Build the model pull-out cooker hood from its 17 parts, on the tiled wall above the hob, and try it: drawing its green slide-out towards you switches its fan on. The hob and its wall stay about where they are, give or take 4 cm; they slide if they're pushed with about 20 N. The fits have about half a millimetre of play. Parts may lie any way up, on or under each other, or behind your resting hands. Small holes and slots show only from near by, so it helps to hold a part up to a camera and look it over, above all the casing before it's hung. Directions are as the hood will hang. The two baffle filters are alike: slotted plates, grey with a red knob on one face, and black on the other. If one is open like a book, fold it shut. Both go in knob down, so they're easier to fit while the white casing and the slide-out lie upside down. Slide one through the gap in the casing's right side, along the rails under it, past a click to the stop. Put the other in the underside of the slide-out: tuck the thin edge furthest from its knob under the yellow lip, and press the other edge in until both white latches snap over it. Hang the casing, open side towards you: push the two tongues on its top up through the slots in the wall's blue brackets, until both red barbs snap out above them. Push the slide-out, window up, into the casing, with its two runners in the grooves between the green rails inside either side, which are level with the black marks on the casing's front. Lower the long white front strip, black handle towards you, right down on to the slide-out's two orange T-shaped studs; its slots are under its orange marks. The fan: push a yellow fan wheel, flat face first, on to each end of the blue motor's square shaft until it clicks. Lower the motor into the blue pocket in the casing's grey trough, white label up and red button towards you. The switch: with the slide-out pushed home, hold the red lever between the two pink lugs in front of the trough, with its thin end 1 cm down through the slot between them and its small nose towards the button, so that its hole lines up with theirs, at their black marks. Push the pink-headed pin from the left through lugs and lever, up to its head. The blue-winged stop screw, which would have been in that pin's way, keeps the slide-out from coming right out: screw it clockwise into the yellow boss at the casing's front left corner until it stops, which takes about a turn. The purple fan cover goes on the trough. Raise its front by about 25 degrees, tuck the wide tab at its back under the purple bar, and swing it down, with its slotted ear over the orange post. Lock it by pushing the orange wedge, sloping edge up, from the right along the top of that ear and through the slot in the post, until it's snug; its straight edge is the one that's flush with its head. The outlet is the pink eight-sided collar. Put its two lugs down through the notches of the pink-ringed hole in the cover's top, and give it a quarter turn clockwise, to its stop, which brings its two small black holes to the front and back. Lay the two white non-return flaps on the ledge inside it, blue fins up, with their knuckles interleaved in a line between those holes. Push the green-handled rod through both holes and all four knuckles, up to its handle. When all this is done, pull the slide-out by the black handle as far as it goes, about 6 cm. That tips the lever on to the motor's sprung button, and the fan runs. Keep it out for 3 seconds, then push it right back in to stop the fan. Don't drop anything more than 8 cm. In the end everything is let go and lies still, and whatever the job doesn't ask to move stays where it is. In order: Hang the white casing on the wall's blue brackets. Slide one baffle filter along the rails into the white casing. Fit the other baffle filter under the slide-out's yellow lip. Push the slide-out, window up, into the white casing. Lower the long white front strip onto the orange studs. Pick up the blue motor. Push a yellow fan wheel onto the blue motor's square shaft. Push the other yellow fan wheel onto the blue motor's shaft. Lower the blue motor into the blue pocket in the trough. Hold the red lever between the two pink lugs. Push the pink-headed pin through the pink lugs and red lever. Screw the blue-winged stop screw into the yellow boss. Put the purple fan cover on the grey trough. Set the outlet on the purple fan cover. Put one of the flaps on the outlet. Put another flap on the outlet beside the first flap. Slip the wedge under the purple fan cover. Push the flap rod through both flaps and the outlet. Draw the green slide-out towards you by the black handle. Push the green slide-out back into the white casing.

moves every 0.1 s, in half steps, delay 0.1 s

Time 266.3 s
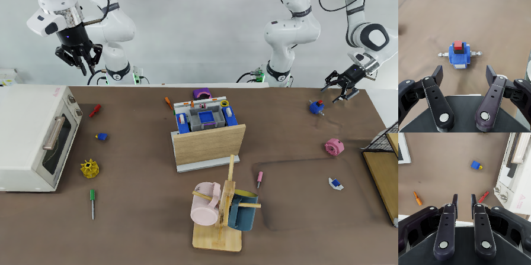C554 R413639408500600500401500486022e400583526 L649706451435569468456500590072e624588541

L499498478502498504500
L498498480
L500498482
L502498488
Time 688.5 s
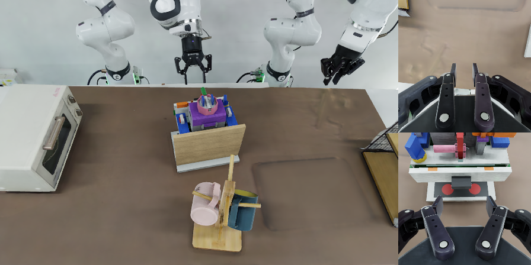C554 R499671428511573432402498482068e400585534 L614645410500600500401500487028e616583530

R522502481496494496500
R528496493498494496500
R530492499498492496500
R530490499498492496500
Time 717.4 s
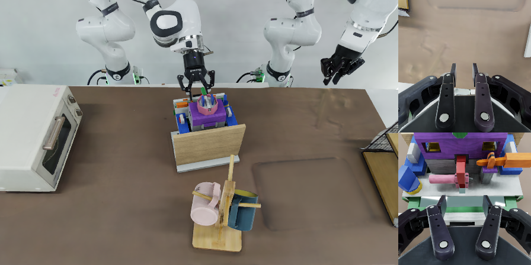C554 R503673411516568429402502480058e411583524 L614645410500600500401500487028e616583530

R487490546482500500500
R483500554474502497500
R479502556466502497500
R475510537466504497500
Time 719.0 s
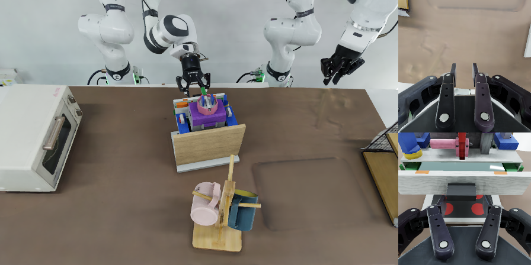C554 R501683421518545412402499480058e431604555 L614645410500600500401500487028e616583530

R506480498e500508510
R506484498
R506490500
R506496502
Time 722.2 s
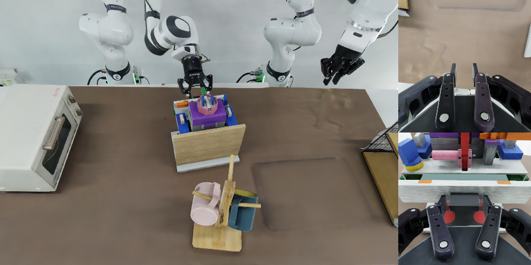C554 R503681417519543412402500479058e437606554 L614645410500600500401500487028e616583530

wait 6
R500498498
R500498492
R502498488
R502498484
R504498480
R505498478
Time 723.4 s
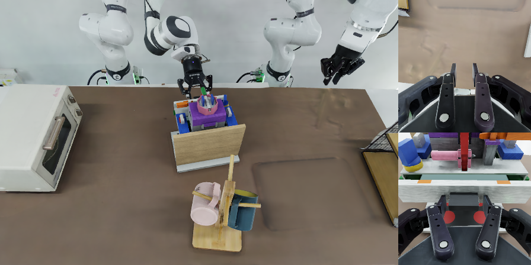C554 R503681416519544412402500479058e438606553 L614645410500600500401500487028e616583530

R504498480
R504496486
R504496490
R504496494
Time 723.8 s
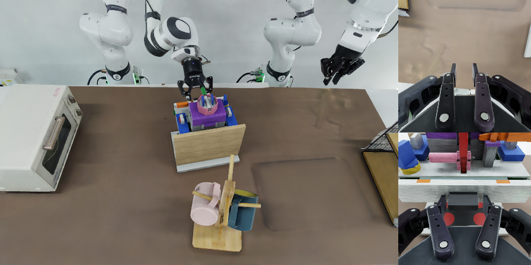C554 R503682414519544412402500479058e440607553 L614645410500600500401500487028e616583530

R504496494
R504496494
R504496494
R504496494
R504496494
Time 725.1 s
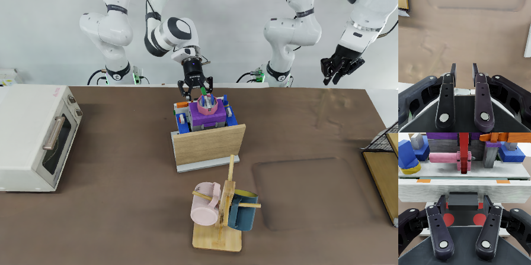C554 R503681414519543412402500479066e441609554 L614645410500600500401500487028e616583530

R489502536502500500507
R483488560
R474476581
R466470597508502502500
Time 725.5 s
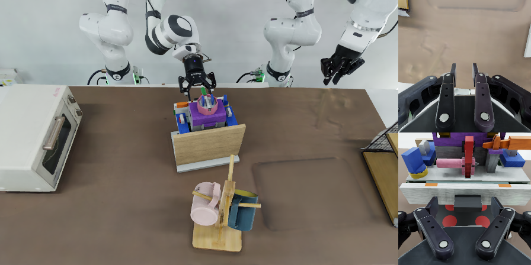C554 R505677416520539410402500479080e436608556 L614645410500600500401500487028e616583530

R458482607512502506500
R452498607518502508500
R448510601520502510500
R452530571520502512500
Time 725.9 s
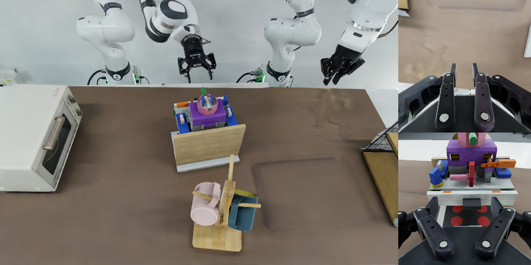C554 R504664429521535409402503478080e415602560 L614645410500600500401500487028e616583530

R459548543518502512500
R462562519516502514500
R464564505516504514500
R466562505516504514500
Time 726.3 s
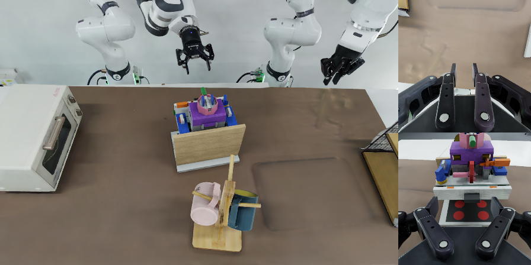C554 R503661436523537410403504477080e404600561 L614645410500600500401500487028e616583530

R470558505516504514500
R476552507514502512500
R486538510510500510500
R494522508506498506500
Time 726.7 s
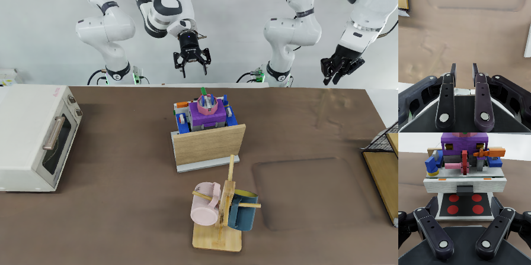C554 R499668436519542411402501480080e403599559 L614645410500600500401500487028e616583530

R500508506
hold
R502494500
R500492498
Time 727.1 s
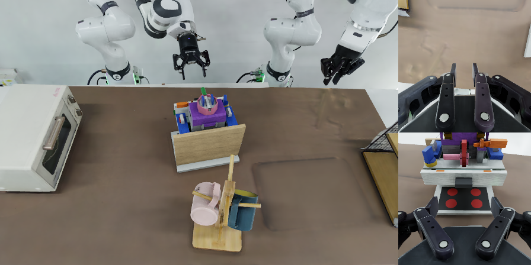C554 R498670437519545412402500479080e403597557 L614645410500600500401500487028e616583530

R500492498
R500492498
R500492498
R500492498
R500492498
R500492498
R500492498
R500492498
R500494498
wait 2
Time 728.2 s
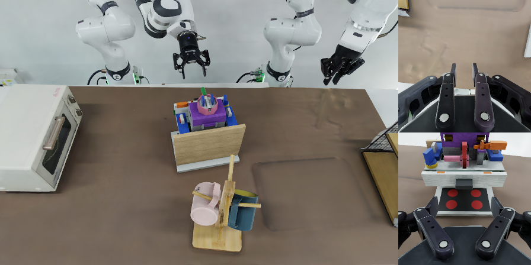C554 R499669437519544412402500479080e402597558 L614645410500600500401500487028e616583530

hold
hold
hold
hold
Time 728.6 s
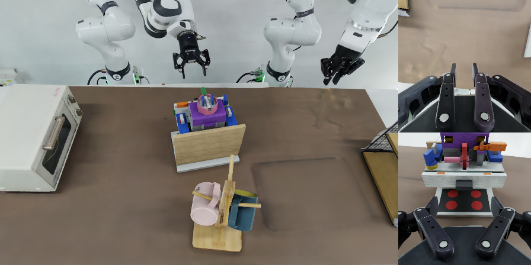C554 R499668437519543412402500479080e402598558 L614645410500600500401500487028e616583530

hold
hold
hold
hold
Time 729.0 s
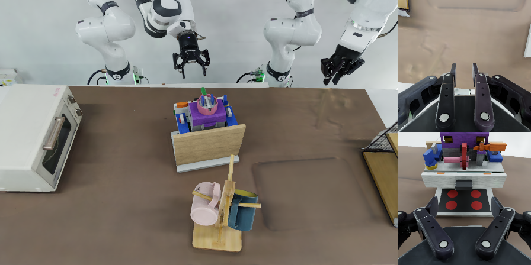C554 R499668436519543412402500479080e402598558 L614645410500600500401500487028e616583530

done
